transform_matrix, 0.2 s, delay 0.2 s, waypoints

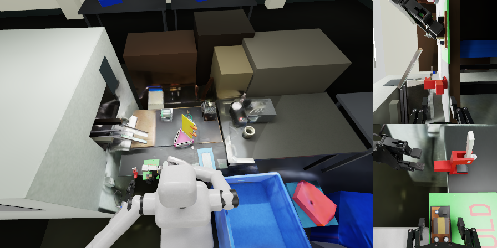R 255 247 30, 0 67 -74, 100 0 0, 57. L 204 383 24, 97 -25 0, 0 0 -100, 40. Camera -110 -30 1330, 53 -2 -85, -6 -100 -2
right matrix: 0.000 1.000 -0.002 0.255 0.744 0.001 0.668 0.247 0.668 -0.001 -0.744 0.030; gripper: 0.057
left matrix: -0.251 0.000 0.968 0.204 -0.968 0.000 -0.251 0.383 0.000 -1.000 0.000 0.024; gripper: 0.040

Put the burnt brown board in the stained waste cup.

right matrix: 0.008 1.000 0.004 0.255 0.744 -0.009 0.668 0.247 0.668 -0.002 -0.744 0.027; gripper: 0.017
left matrix: -0.252 -0.004 0.968 0.204 -0.968 -0.001 -0.252 0.383 0.002 -1.000 -0.004 0.023
